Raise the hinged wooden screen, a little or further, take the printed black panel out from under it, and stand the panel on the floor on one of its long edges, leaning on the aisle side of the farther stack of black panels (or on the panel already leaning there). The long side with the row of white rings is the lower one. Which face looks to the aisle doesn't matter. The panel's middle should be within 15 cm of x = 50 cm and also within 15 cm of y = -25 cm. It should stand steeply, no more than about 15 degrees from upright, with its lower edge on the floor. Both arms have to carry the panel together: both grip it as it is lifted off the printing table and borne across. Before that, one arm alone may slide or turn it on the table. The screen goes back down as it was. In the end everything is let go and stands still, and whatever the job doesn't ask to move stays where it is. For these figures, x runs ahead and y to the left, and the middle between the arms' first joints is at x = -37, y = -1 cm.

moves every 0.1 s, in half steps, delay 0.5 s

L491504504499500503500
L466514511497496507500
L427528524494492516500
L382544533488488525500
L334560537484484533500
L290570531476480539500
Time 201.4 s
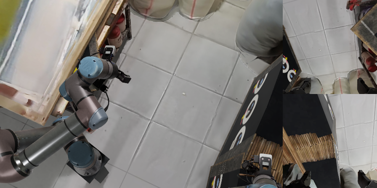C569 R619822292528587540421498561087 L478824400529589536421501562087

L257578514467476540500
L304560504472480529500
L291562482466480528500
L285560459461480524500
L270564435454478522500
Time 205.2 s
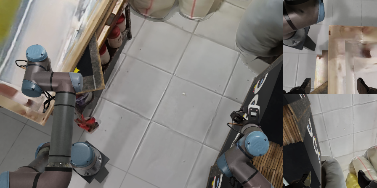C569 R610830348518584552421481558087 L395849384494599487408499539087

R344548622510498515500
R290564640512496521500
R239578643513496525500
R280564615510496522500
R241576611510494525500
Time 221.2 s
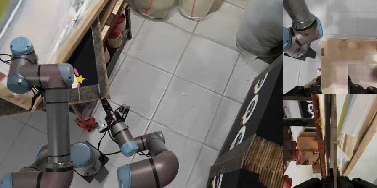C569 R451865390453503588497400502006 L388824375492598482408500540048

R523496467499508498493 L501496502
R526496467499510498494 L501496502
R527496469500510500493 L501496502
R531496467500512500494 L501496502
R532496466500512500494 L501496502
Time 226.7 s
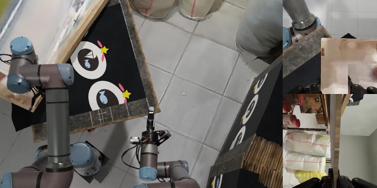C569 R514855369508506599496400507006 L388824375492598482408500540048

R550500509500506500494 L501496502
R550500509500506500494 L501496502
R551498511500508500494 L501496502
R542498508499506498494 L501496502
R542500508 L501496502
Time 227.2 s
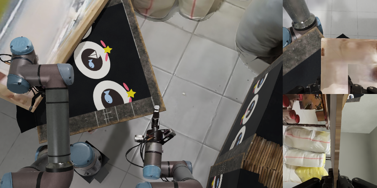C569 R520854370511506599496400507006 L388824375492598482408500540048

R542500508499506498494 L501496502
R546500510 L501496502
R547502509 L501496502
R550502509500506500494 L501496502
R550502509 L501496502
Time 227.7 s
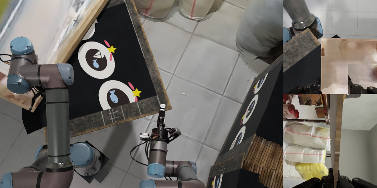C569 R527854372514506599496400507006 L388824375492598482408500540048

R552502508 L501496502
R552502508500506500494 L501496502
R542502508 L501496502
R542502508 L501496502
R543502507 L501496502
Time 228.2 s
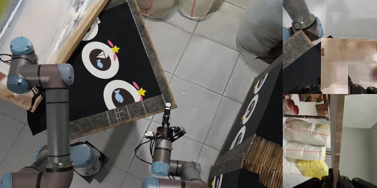C569 R534854373517506598495400507006 L388824375492598482408500540048

R546502507499504498494 L501496502
R549502508 L501496502
R551502506499504498494 L501496502
R552502508500506500494 L501496502
R552502508 L501496502
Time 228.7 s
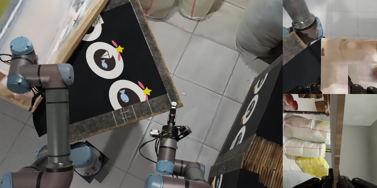C569 R541853374519506598496400507006 L388824375492598482408500540048

R552502508 L501496502
R543504507 L501496502
R542504505500504500494 L501496502
R542504505 L501496502
R547502504 L501496502
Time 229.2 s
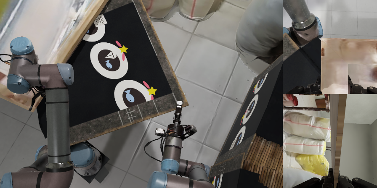C569 R548853375521506598495400507006 L388824375492598482408500540048

R549502505499504498494 L501496502
R552502505 L501496502
R552502505 L501496502
R552504505500504500493 L501496502
R552504505 L501496502
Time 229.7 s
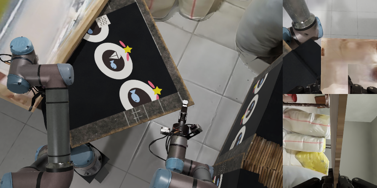C569 R554853376522506597495400507006 L388824375492598482408500540048

R542504505 L501496502
R544504504 L501496502
R543502502500504500494 L501496502
R547502501 L501496502
R550502502 L501496502
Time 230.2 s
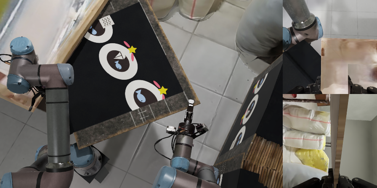C569 R561853377524506597495400507006 L388824375492598482408500540048

R552504501 L501496502
R553504502 L501496502
R553504502500504500494 L501496502
R553504502 L501496502
R543504502 L501496502
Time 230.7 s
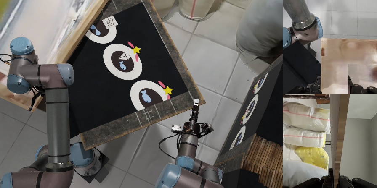C569 R568853377525505597495400507006 L388824375492598482408500540048

R543504502 L501496502
R543504499 L501496502
R546504500 L501496502
R550504499499502498494 L501496502
R552504498 L501496502
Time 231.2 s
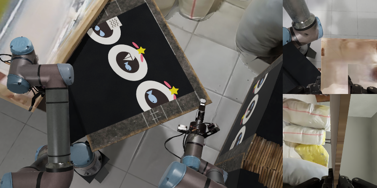C569 R575853377527505596495400507006 L388824375492598482408500540048

R553504500499504498494 L501496502
R553504500 L501496502
R553504500 L501496502
R543504499 L501496502
R542504498 L501496502
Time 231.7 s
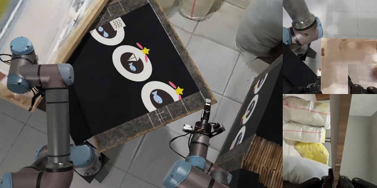C569 R581853377527505596495400506006 L388824375492598482408500540048

R544504497 L501496502
R547504497498502501494 L501496502
R551504496 L501496502
R551504496 L501496502
R553504495500504500494 L501496502
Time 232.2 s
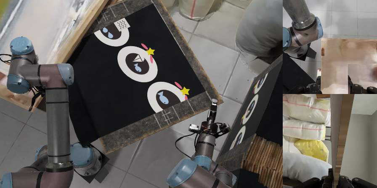C569 R589853377529505596494400507006 L388824375492598482408500540048

R553504495 L501496502
R553504495 L501496502
R544504497 L501496502
R544504497 L501496502
R544504497 L501496502
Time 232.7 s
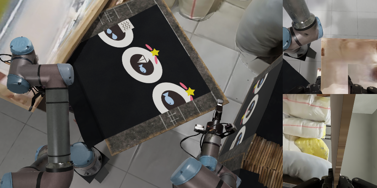C569 R595853377529505596494400507006 L388824375492598482408500540048

R547504494 L501496502
R550504495 L501496502
R551504494 L501496502
R551504494 L501496502
R551504494500502500494 L501496502
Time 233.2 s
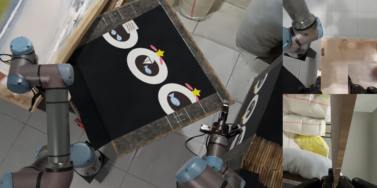C569 R602853376530504595494400507006 L388824375492598482408500540048

R553504492 L501496502
R543504495 L501496502
R544504494 L500506500
R544504494 L499516498
R546504493498502501494 L499526498503500498490
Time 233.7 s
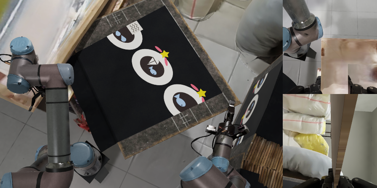C569 R609853375530504595494400506006 L388824375492598482408500540048

R550504492 L499536496505500497490
R550504492 L498542494
R552504491 L498544494505500497490
R541504493 L498536497
R543504492 L498536497
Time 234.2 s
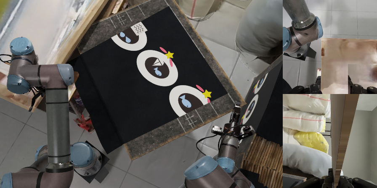C569 R615853374531504595494400506006 L388825375492598483408499540048

R543504492 L498536497503500498490
R546504490500502500494 L498540497505500497490
R548504489 L498542497506500498490
R551504489 L498544497506500498490
R551504489 L498546497506500498490
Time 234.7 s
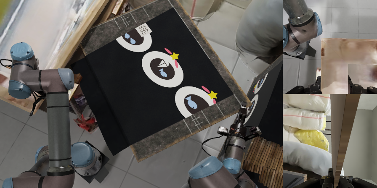C569 R622853373531504595494400507006 L388830374493599485408500540048

R553504488 L498546497
R553506488 L498546497505500497490
R542506490 L499536498
R542506490 L499536498
R544504489 L499538498505500497490
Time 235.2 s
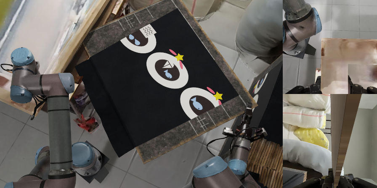C569 R629853372532504595494400506006 L388836374494599488408500540048

R546504490 L499540498
R550504488 L499544498506500498490
R550504488 L499546498506500498490
R551504486498502501494 L499546498506500498490
R551504486 L499546498505500497490
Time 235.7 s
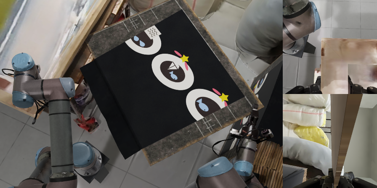C569 R635853370532504595494400506006 L387842373495599490408500540048

R551504486 L499546498505500497490
R543504488 L499536498
R541504489 L500538500
R543504488 L500538500503500498490
R533506492495502503494 L500542500506500498490
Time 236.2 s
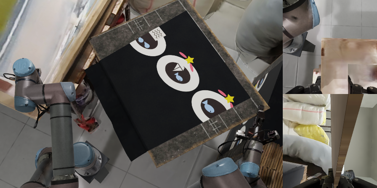C569 R642853369532504595494400507006 L387848373496600492408500540048

R524506493490502507494 L500546500506500498490
R517508496485502510494 L500548500508500497490
R509504496484502511494 L500546500505500497490
R505506497482504512494 L500544500505500497490
R503508498480504514494 L500544500
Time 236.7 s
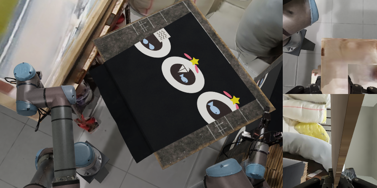C569 R648853367533505594494400507006 L387854372498600494408500540048

R502508496476504514494 L500540500505500497490
R499508498474502515494 L500536500
R499508498473502517494 L500528500
R499508498471502518494 L500520500
R499508498471502518494 L500512500
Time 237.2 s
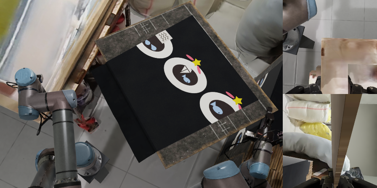C569 R651854366533512593499401514006 L387861372499600497408500540048

R498508497469502519494 L500508500
R496506498469502519494 L500504500502500499522
R496506498469504519494 L500502500500500500522
R496506498469504519494 L500502500500500500522
R496506498469504519494 L500500500500500500522
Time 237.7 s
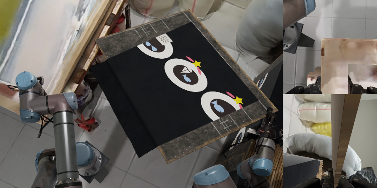C569 R651854366533527590507404527006 L387866372500600499408501540048

R496506498469502519494 L500490500500500500514
R496506498468502520494 L500480500
R496506498468502520494 L500468500
R496506498469502519494 L500458500
R496506498469502519494 L502454499498500501500
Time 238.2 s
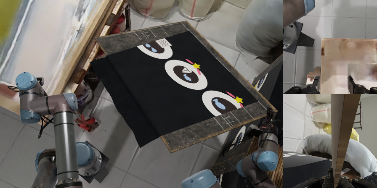C569 R651855366531544584516410541006 L387867372500600499408501540063

R495504496469502519494 L502452499497500502500
R495504496471502518494 L503450498493500505500
R495504496473502517494 L505452497491500504500
R496502498479502512494 L503462498491500504500
R496502498481502511494 L505464497489500505500
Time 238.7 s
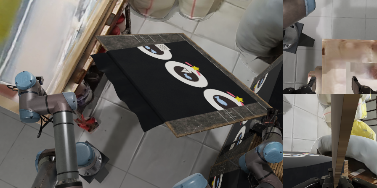C569 R651856365527560575526420555006 L387864372500600499408501540070

R497502499482502510494 L507466495487500506500
R497502499484502511494 L507468495487500506500
R497504499485502510494 L507468495486500507500
R497504499487500509494 L507470495486500507500
R497506499487500509494 L507472495484500509500
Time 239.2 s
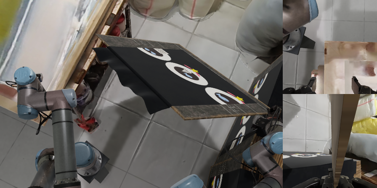C569 R651857365523573565533432565006 L388857372499600496408500540070

R497506499488500508494 L507474495486500507500
R496506501490500507494 L507476495486500507500
R496506501492500506494 L507478495487500506500
R496506501492500506494 L507480495487500506500
R496504501492500506494 L505482497489500505500
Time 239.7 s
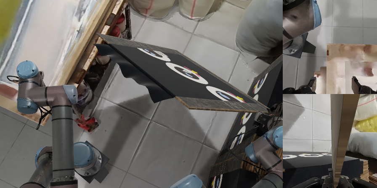C569 R650857364520579559537439570006 L389853371496599489408500540070

R497504502493500505494 L505484497491500504500
R497504502493500505494 L503486498491500504500
R497504502495500503494 L503488498493500505500
R497506502 L503488498493500505500
R497506502 L503488498493500505500
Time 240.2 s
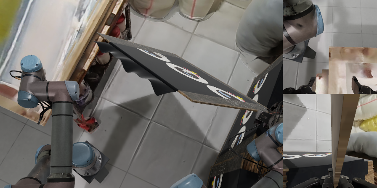C569 R650857364518582555538443573006 L390849371492598482408500540070

R497506502 L503488498495500503500
R497504502 L502490499495500503500
R497504502 L502490499495500503500
R497504502 L502490499494500502500
R497504502 L502490499494500502500
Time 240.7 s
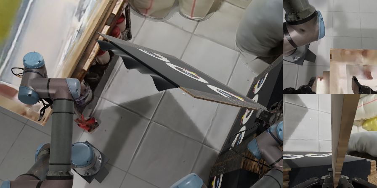C569 R650857364517584552539446574006 L390848370490597478408500540070

R497504502 L503490498494500502500
R497504502 L503490498495500503500
R497504502 L503490498495500503500
R497504502 L502490499495500503500
R497506502 L502490499
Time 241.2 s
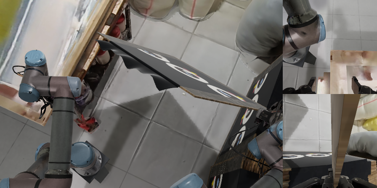C569 R650857364517584552539446574006 L391846370489596475408499540070

R497506502 L500492500
R497506502 L500494500
R497504502 L500496500
R497504502
R497504502
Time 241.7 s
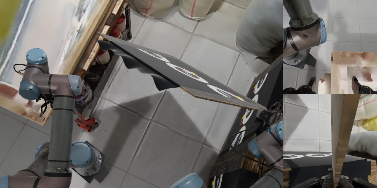C569 R650857364517584552539446574006 L391845369488595473408499540070

R497504502
R497504502
R497504502
R497504502
R497504502
R497504502
R497504502
R497504502
R497504502 L507500510502506499500
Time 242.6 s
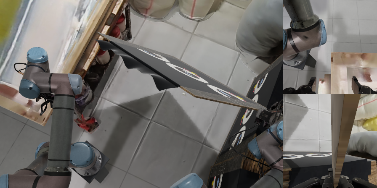C569 R650857364517584552539446574006 L391844369487595472408499540070

R497504502 L524494539508520497500
R497504502 L556486581519540492500
R497504502 L599474626531566488500
R497504502 L650458664542592483500
R497504502 L708438685552614476500
R497504502 L677446647542594480500
R496506501 L721428641547608477500
R496506501 L763408624552620474500
R496506501 L719422592542596480500
R497506502 L760402573549610476500
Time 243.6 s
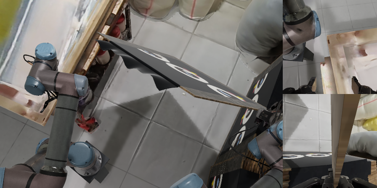C569 R650857364517584552539446574006 L402842383486598486421497561070

R498504501 L695424543536580482500
R497504502 L734404526541594479500
R497504502 L760388500546602475500
R497504502 L712406494537584479500
R497504502 L724396472539588476500
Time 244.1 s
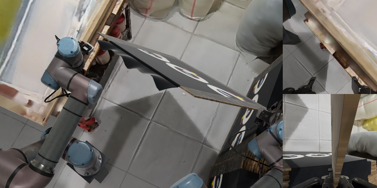C569 R650857364517584552539446574006 L435831405499599516465484593070

R497504502 L711394454539584476500
R497504502 L694398444536578475500
R497506502 L657416445530562480500
R497506502 L605440459520542486500
R496506501 L562464474512526492500
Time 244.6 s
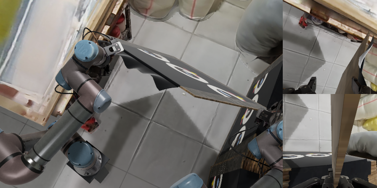C569 R650857364517584552539446574006 L470817409522592532509465593070

R497504502 L531480486507514495500
R497504502 L514490493503506498500
R497504502 L508494497
R497504502 L503496498
R496504501
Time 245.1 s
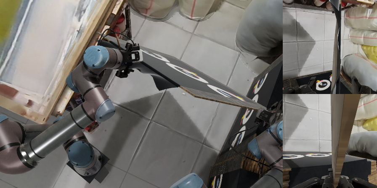C569 R650857364517584552539446574006 L496804403543583535536448578070

R496504501
R497504502
R497504502
R497504502
R497504502
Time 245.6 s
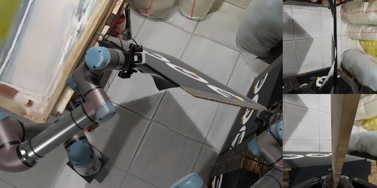C569 R650857364517584552539446574006 L499802401546582535538446575070

R497504502
R496504501
R496504501 L501506502
R496504501 L504508502
R497504502 L512518506501500502469
R497504502 L517528510502498503469
R497504502 L522534514501498504469
R497504502 L525538515
R497504502 L526540516501498504484
R496504501 L527542515
R496504501 L527542515503498505500
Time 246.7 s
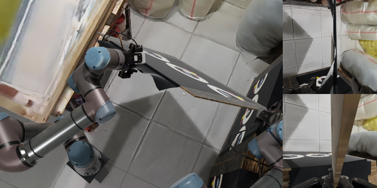C569 R650857364517584552539446574006 L499803401546581535538446575070

R497504502 L522536511
R497504502 L522536511502498503487
R497504502499498503494 L524538513502498503487
R497504502 L524538513501498504487
R497504502 L522536514
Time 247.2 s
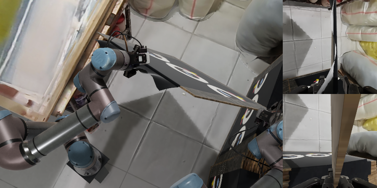C569 R650857364517584552539446574006 L502808404544582536538446575039

R497506502 L518530512
R497506502 L516524509502498503500
R497506502 L511518505
R497504502501498502494 L507512503
R497504502 L503508501501500502474
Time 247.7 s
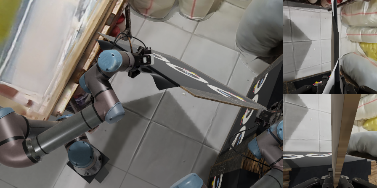C569 R650857364516584552539446575006 L506813406542582538538446575027

R496504501 L503506501500500500474
R496504501 L502504499498500501474
R496506501
R496506501 L502502499498500501488
R496504501500498500493 L500500500498500501493
